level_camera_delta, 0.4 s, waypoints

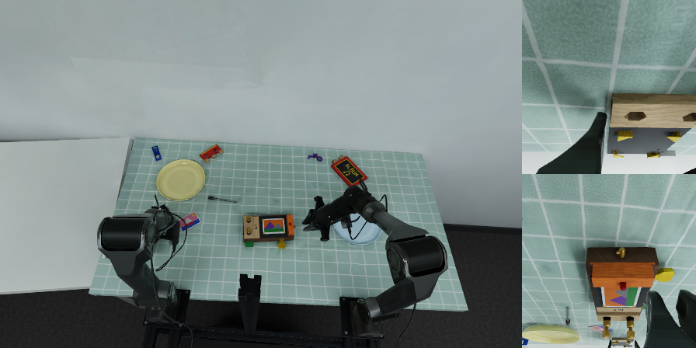R 177 929 379, -50 87 -3, 5 0 -100, 16. L -370 1004 349, -51 86 0, 0 0 -100, 90. Camera 1025, 2 85 53, 100 -3 0

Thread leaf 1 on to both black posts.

R500500500500500500501 L502504501499500499501
